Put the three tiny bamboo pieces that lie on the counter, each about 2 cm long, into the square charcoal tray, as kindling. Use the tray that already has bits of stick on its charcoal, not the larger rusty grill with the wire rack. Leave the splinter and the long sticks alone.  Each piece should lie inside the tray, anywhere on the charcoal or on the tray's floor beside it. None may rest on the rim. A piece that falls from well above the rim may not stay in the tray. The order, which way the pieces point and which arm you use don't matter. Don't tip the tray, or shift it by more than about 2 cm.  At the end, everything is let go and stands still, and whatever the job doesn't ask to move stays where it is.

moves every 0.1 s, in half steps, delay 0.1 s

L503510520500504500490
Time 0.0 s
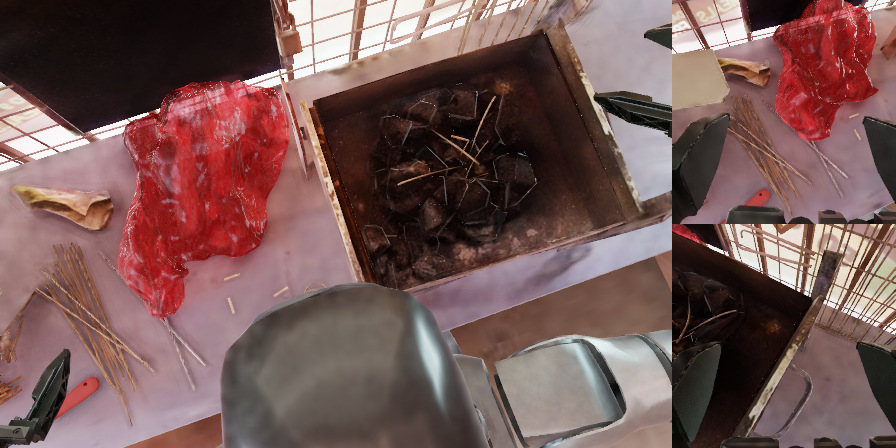C580 R569612310438559552566503575082e588600247 L430615243506560580600497495082e450599174

L506518541503506499490
L514528561503512499483
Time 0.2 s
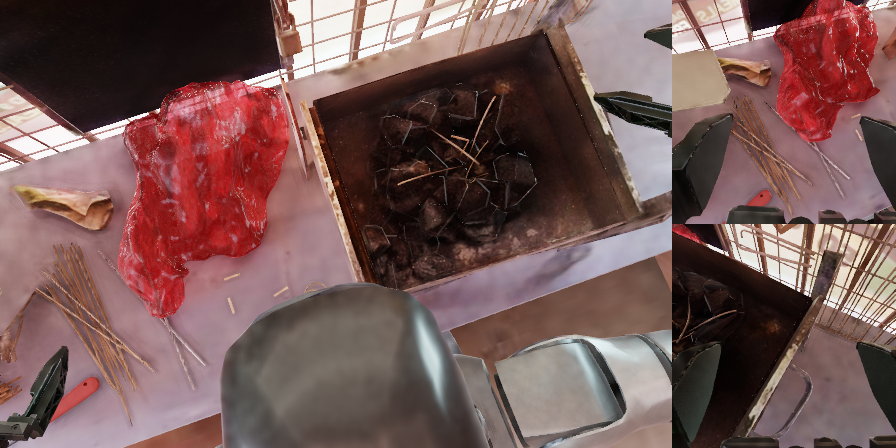C580 R569612310438559552566503575082e588600247 L431617247507560580600497493070e447600176

L520534567503512499488
L521538570503512499494
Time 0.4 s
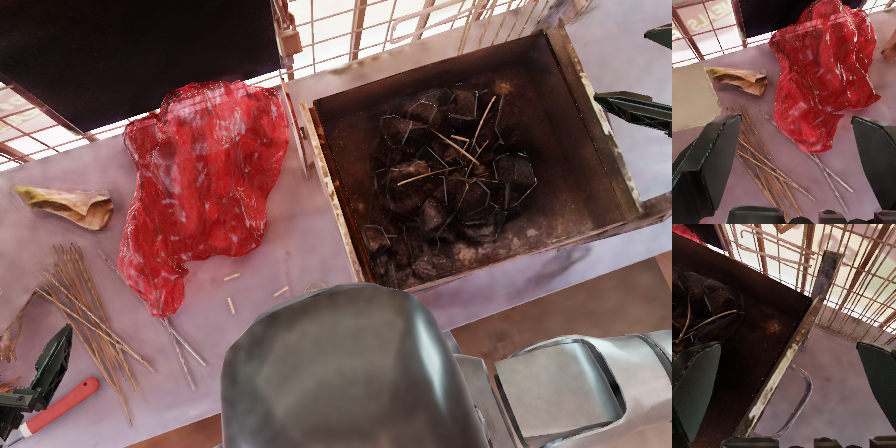C580 R569612310438559552566503575082e588600247 L432619251510560580599497490062e445600178

L526540567503510497489
L531540567505510498489
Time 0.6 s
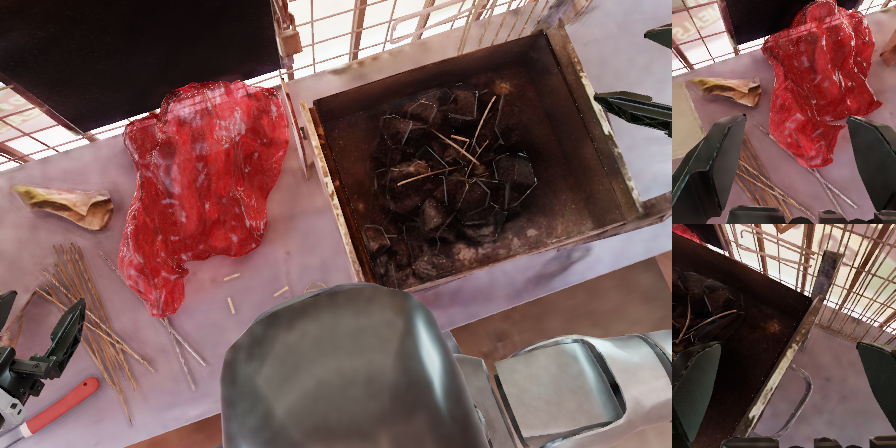C580 R569612310438559552566503575082e588600247 L433622257512559580599497487057e442601181

L533538561505510498494
L537540556507508498489
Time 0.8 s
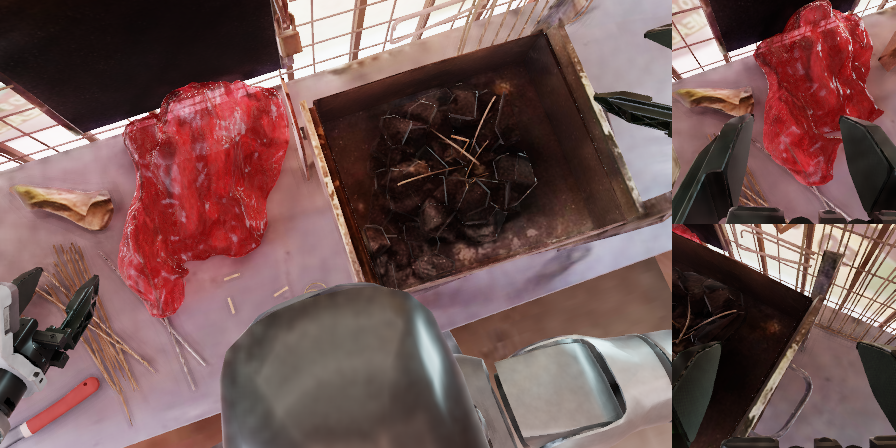C580 R569612310438559552566503575082e588600247 L436627264515558580599497484049e439601185

L541544556507506498489
L535534543507504498494
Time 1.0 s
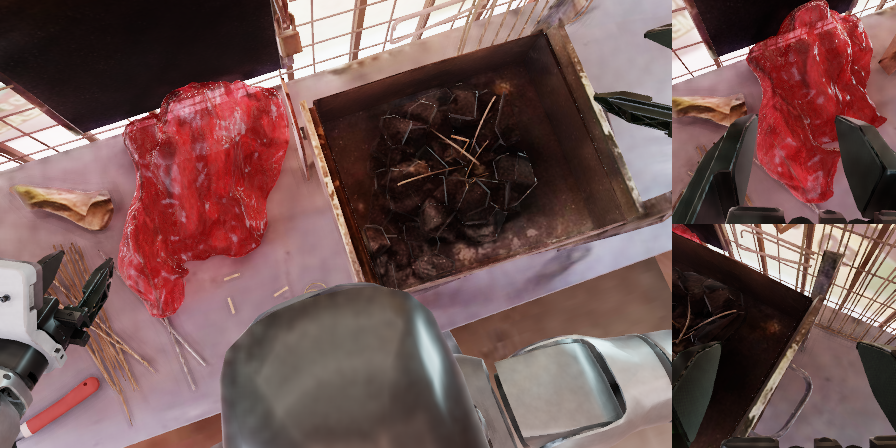C580 R569612310438559552566503575082e588600247 L439630267516557581598497483041e437601187

L542536537507504498500
L546542532511502498500
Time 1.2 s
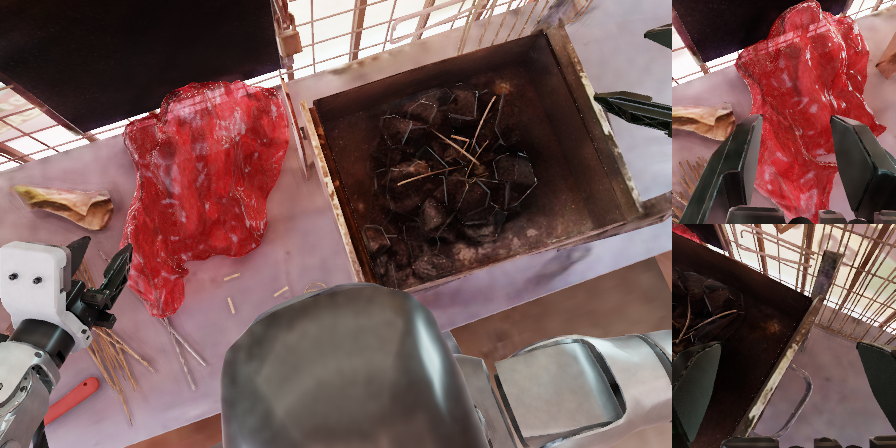C580 R569612310438559552566503575082e588600247 L441633270516556582599496483041e436601189

L557546525511502498500
L555546514512500496500
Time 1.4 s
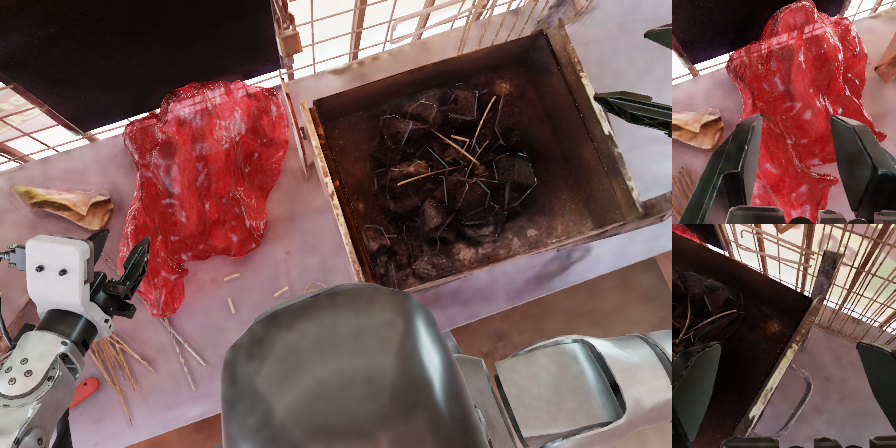C580 R569612310438559552566503575082e588600247 L446638273517553583598496482041e435601191

L555542497512498496500
L554540486512496496500
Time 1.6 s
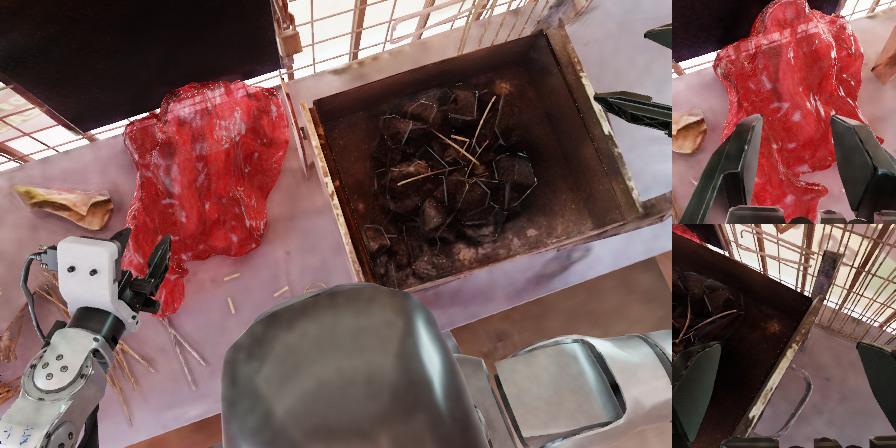C580 R569612310438559552566503575082e588600247 L451643272516550585599496484041e434602192

L555538473510492495500
L553538466508492495500
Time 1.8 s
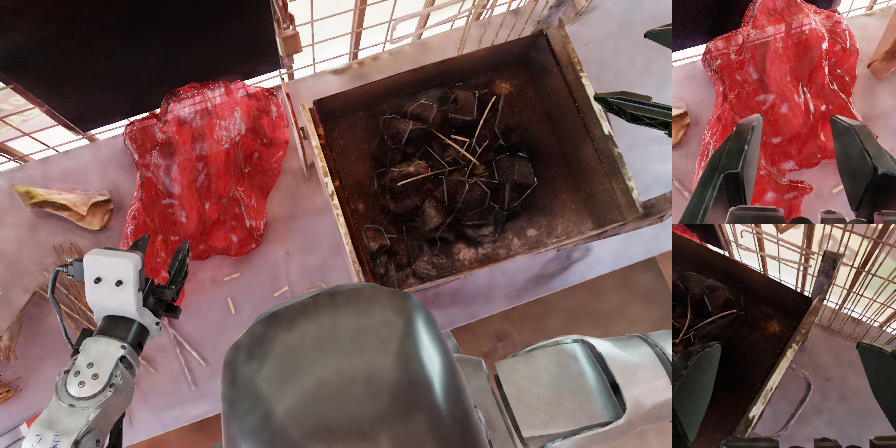C580 R569612310438559552566503575082e588600247 L454646271514548587599495486041e435603191

L550542457502490494500
L548548452500488496500
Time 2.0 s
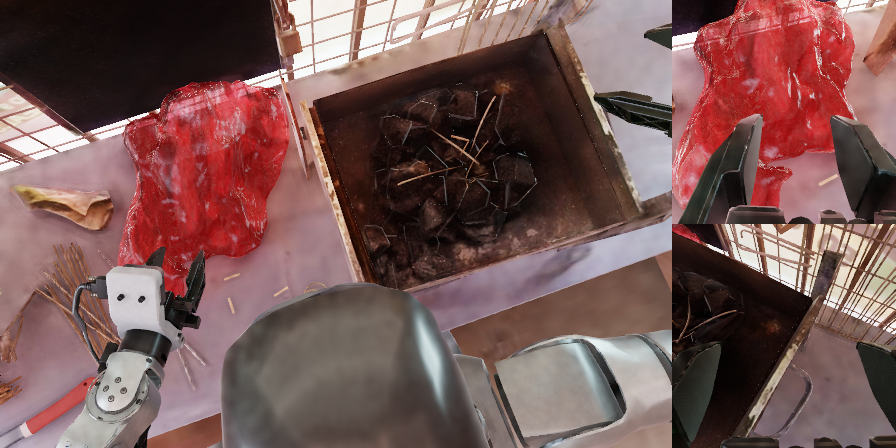C580 R569612310438559552566503575082e588600247 L457651266510547588600494492041e436607189

L538532465500492496500
L535530470499492497500e513530488
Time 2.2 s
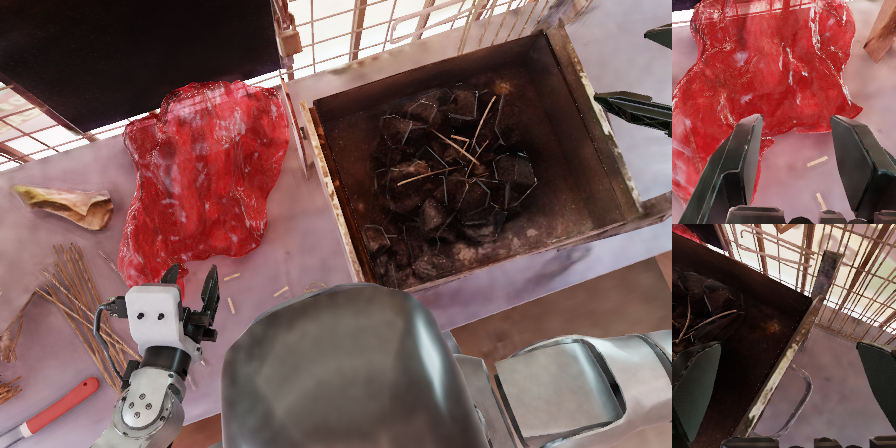C580 R569612310438559552566503575082e588600247 L460654264507547588600493496041e438610187

L532532471496488499500e517532489
L530534471496486499500
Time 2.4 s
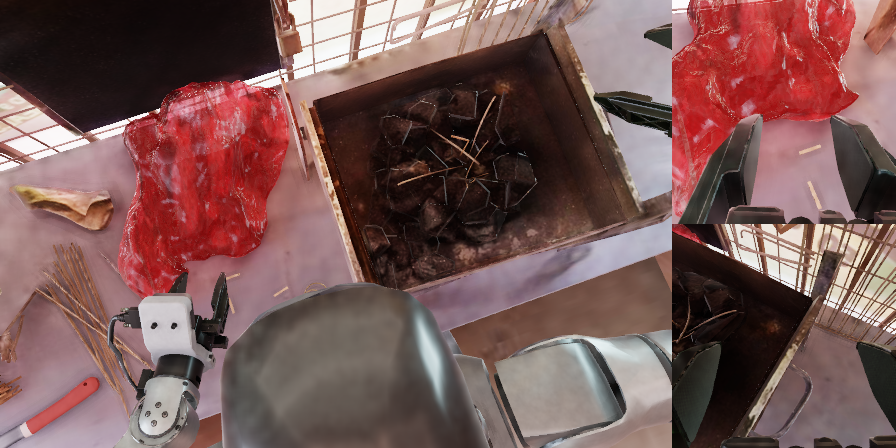C580 R569612310438559552566503575082e588600247 L462657261502548588600493502041e440614185

L524522481496492499500
L521520484495490502500
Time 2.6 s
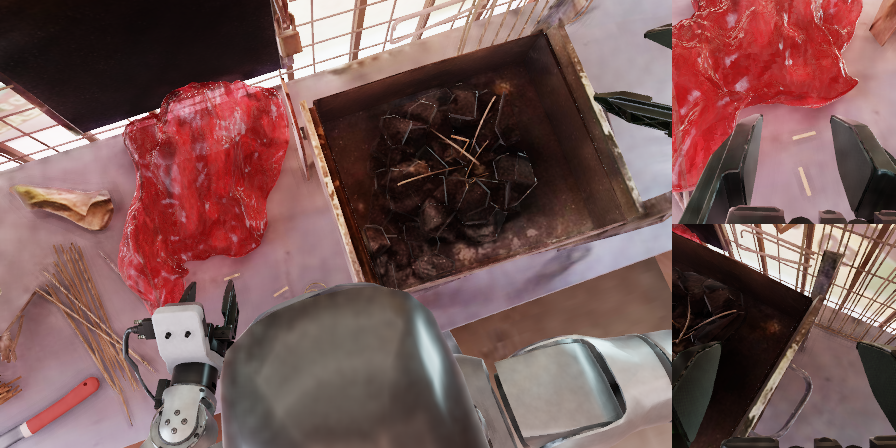C580 R569612310438559552566503575082e588600247 L463660259498549587600493506041e442616184

L519518488497486503500
L521518489497484503500
